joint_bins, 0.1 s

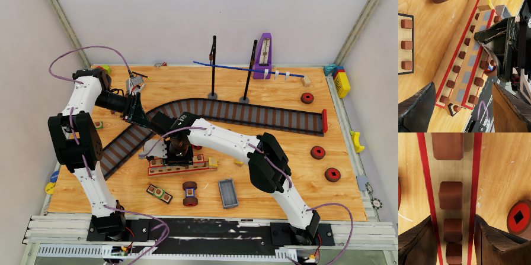R joints 61 128 115 -66 -6 -37, 226 90 78, 0 22 -97, 99 15 3, 31. L joints 8 113 97 -86 59 45, 327 218 171, 1 -87 -50, -50 -43 75, 52. Camera -178 10 953, 51 3 -86, 2 -100 -2

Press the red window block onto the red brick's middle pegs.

127 129 129 128 128 128 56 128 128 128 128 128 128 155
